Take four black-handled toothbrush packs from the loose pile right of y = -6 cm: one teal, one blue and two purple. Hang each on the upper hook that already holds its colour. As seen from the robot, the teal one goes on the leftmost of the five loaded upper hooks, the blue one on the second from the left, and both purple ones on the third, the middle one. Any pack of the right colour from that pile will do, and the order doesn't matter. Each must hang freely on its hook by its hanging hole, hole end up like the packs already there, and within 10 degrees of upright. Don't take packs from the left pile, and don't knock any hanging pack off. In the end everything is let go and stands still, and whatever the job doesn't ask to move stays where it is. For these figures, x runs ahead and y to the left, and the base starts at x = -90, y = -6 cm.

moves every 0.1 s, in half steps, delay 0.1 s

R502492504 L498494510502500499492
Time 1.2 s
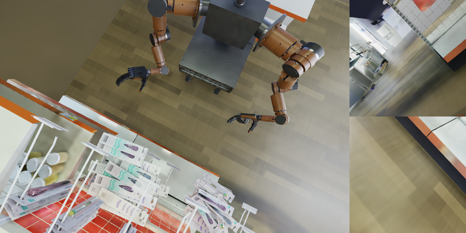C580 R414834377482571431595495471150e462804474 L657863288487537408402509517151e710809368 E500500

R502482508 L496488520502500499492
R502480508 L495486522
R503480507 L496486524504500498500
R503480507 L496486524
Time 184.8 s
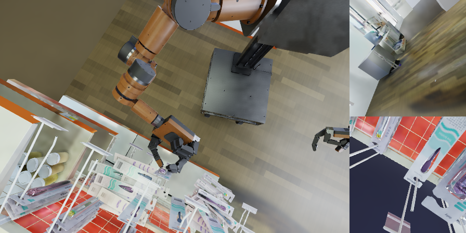C580 R495655229462479410408518535013e469677342 L727735246509552415401513497085e778699319 E471529

Re498498501
hold
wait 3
R490492501503502500500
R482484500506502500500
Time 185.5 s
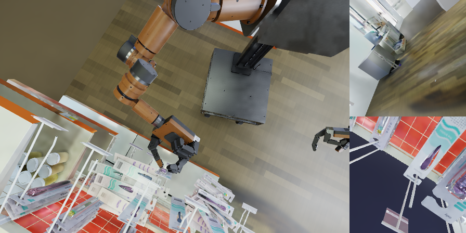C580 R495655229462477410408515535013e468676342 L727735246509552415401513497085e778699319 E471529

R480480499
R479480500504500499500
R480480502
R480478502503500500500
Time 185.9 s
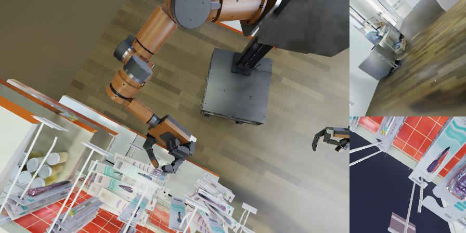C580 R491652229462480410408514536013e465672340 L727735246509552415401513497085e777699319 E471529

R486476502506500498500
R493472501506500498500
R496474501
R498474501503500497500
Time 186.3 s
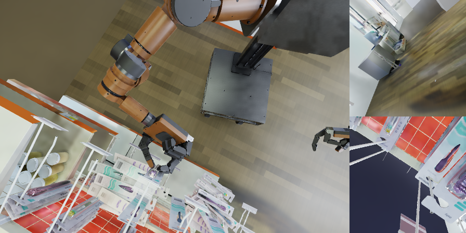C580 R488647230461484409408514537013e463668336 L727735246509552415401513497085e777699319 E471529

R501472504506500498500
R503468503506500498500
R501480502
R500494500
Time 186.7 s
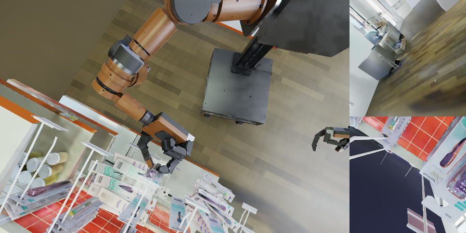C580 R488642230461489409408514538013e462664333 L727735246509552415401513497085e777699319 E471529

hold
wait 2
R502496496
R503492492502498499500
R505492490
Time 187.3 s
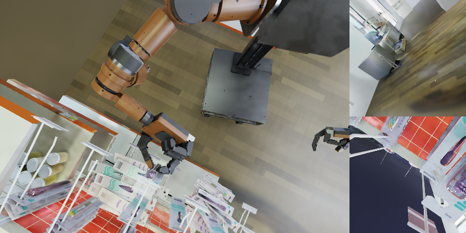C580 R488641230461489409408514537013e462663332 L727735246509552415401513497085e777699319 E471529

R502492490503500500500
R501496492
R498498491
R496502490
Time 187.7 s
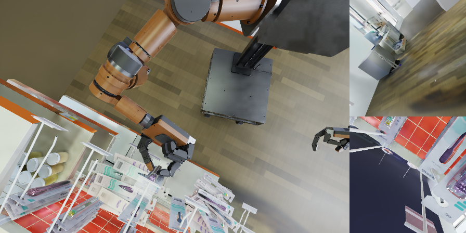C580 R489640228461491408408514537013e463661329 L727735246509552415401513497085e777699319 E471529

R496502490
R494502490
R492504488
R491506487497500500500
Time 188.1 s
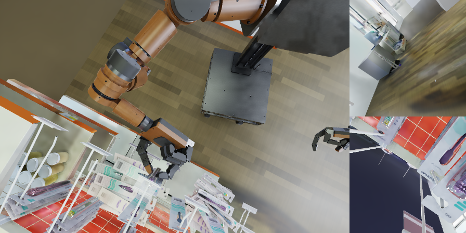C580 R487641226462491408408514537013e463661328 L727735246509552415401513497085e777699319 E471529

R491506484
R494506490498500501500
R494504490497500503500
R492506488496500501500
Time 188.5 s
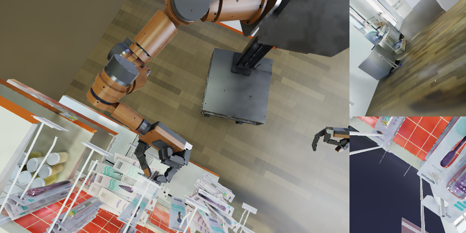C580 R486642223462488408408514536013e464661328 L727735246509552415401513497085e777699319 E471529

R494504490496500501500
R495504491
R495502491
R495500491498500501500
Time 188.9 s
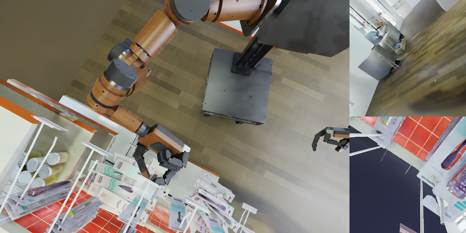C580 R485643221462486409408514536013e464661328 L727735246509552415401513497085e777699319 E471529

R495500491
R496500493497500500500
R496500493
R496502493
